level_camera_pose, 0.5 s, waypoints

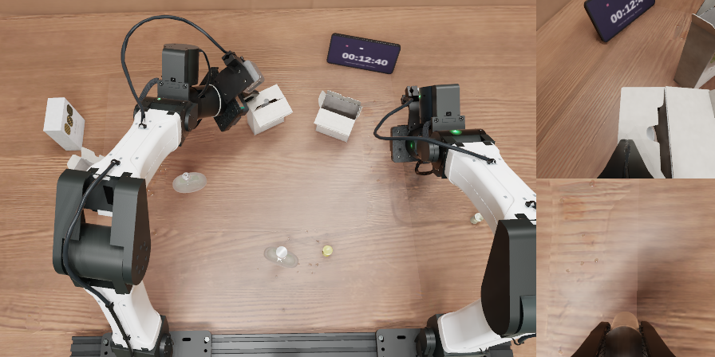R 264 841 365, -3 89 45, 100 0 6, 18. L -40 784 437, 70 56 43, 48 8 -88, 0. Camera 905, -1 95 32, 100 1 0
R566710341497589545600500506018 L490696359570556543548508412000

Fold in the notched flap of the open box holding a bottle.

R566710341497589545600500506013 L491689359569558544548509413000
